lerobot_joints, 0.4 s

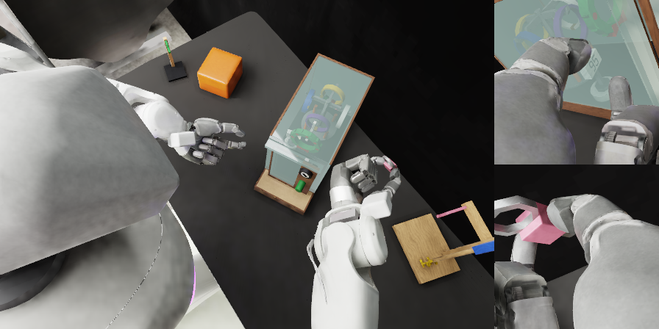R joints 52 -52 34 101 115 -11 18, 575 -189 277, 99 -10 6, -12 -95 30, 16, tips -46 -80 192, -43 -104 192, -23 -75 100, -5 -78 94, 15 -85 83. L joints 32 -59 32 115 38 -32 0, 412 91 175, 71 -70 7, -12 -23 -97, 26, tips -42 80 195, -40 113 194, -17 76 102, 2 79 96, 21 80 84. Camera 180 -208 948, 24 29 -93, 77 -64 0
{"right_j1.pos": 52.0, "right_j2.pos": -51.6, "right_j3.pos": 33.9, "right_j4.pos": 100.6, "right_j5.pos": 115.1, "right_j6.pos": -11.2, "right_j7.pos": 18.0, "right_grip.pos": 17, "right_thumb_x.pos": -46.2, "right_thumb_y.pos": -79.7, "right_thumb_z.pos": 192.4, "right_index_x.pos": -43.3, "right_index_y.pos": -104.0, "right_index_z.pos": 192.3, "right_middle_x.pos": -23.2, "right_middle_y.pos": -74.9, "right_middle_z.pos": 99.7, "right_ring_x.pos": -4.6, "right_ring_y.pos": -78.3, "right_ring_z.pos": 94.3, "right_little_x.pos": 15.1, "right_little_y.pos": -85.0, "right_little_z.pos": 83.3, "left_j1.pos": 32.3, "left_j2.pos": -58.6, "left_j3.pos": 31.5, "left_j4.pos": 115.1, "left_j5.pos": 38.1, "left_j6.pos": -31.9, "left_j7.pos": 0.4, "left_grip.pos": 26, "left_thumb_x.pos": -41.6, "left_thumb_y.pos": 79.8, "left_thumb_z.pos": 195.1, "left_index_x.pos": -40.0, "left_index_y.pos": 112.8, "left_index_z.pos": 194.4, "left_middle_x.pos": -16.9, "left_middle_y.pos": 76.4, "left_middle_z.pos": 102.2, "left_ring_x.pos": 1.9, "left_ring_y.pos": 78.6, "left_ring_z.pos": 95.7, "left_little_x.pos": 21.4, "left_little_y.pos": 80.3, "left_little_z.pos": 84.3}

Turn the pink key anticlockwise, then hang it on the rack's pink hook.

{"right_j1.pos": 47.1, "right_j2.pos": -52.5, "right_j3.pos": 38.8, "right_j4.pos": 88.7, "right_j5.pos": 131.7, "right_j6.pos": -12.9, "right_j7.pos": 11.7, "right_grip.pos": 0, "right_thumb_x.pos": -46.2, "right_thumb_y.pos": -79.5, "right_thumb_z.pos": 192.5, "right_index_x.pos": -43.3, "right_index_y.pos": -103.9, "right_index_z.pos": 192.3, "right_middle_x.pos": -23.2, "right_middle_y.pos": -74.9, "right_middle_z.pos": 99.7, "right_ring_x.pos": -4.6, "right_ring_y.pos": -78.2, "right_ring_z.pos": 94.3, "right_little_x.pos": 15.1, "right_little_y.pos": -85.0, "right_little_z.pos": 83.3, "left_j1.pos": 32.3, "left_j2.pos": -58.6, "left_j3.pos": 31.5, "left_j4.pos": 115.1, "left_j5.pos": 38.1, "left_j6.pos": -31.9, "left_j7.pos": 0.4, "left_grip.pos": 29, "left_thumb_x.pos": -41.2, "left_thumb_y.pos": 80.7, "left_thumb_z.pos": 194.7, "left_index_x.pos": -39.9, "left_index_y.pos": 112.5, "left_index_z.pos": 194.3, "left_middle_x.pos": -16.9, "left_middle_y.pos": 76.4, "left_middle_z.pos": 102.2, "left_ring_x.pos": 1.9, "left_ring_y.pos": 78.6, "left_ring_z.pos": 95.7, "left_little_x.pos": 21.4, "left_little_y.pos": 80.3, "left_little_z.pos": 84.3}
